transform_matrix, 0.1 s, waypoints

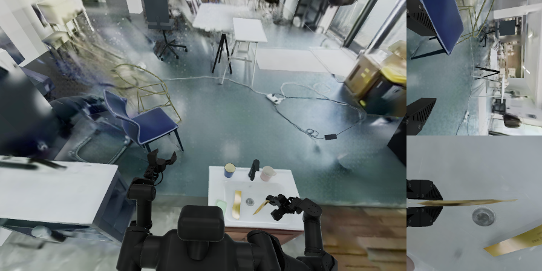R 403 -479 -56, 44 20 -87, 66 59 47, 11. L 591 235 218, 95 -15 -27, -15 -99 1, 108. Camera -101 -2 1152, 67 0 -75, 4 -100 3
right matrix: -0.605 0.662 0.443 0.403 0.786 0.586 0.198 -0.479 -0.129 0.468 -0.874 -0.056; gripper: 0.011
left matrix: 0.268 -0.153 0.951 0.591 -0.029 -0.988 -0.150 0.235 0.963 0.013 -0.269 0.218; gripper: 0.108

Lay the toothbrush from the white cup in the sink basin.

right matrix: -0.604 0.667 0.436 0.405 0.788 0.581 0.202 -0.477 -0.118 0.466 -0.877 -0.078; gripper: 0.000
